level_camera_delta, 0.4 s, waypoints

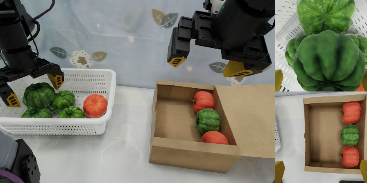R 130 162 262, -6 92 38, 99 11 -12, 91. L -269 309 327, 2 100 -7, 64 4 76, 93. Camera 405, 2 66 75, 100 -3 0

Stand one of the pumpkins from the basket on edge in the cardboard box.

R483501502498495519497 L496510515507501502500
